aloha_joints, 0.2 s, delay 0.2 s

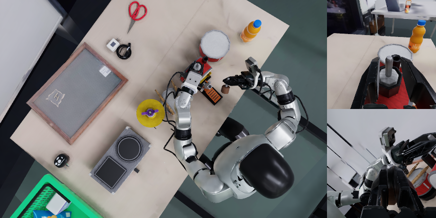R joints 4 -38 -27 -13 89 54 43, 253 -155 223, 56 79 24, 65 -24 -72, 8. L joints -53 7 -25 14 -23 34 -27, 372 -126 190, 43 -89 -17, -90 -43 0, 28. Camera 257 149 1194, 7 -6 -100, -66 -75 0
[-0.928, 0.117, -0.431, 0.239, -0.401, 0.593, -0.464, 0.35, 0.067, -0.659, -0.473, -0.234, 1.556, 0.942, 0.748, 0.10]

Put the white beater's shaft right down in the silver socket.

[-0.932, 0.116, -0.432, 0.257, -0.397, 0.581, -0.467, 0.00, 0.067, -0.659, -0.473, -0.234, 1.556, 0.942, 0.748, 0.00]
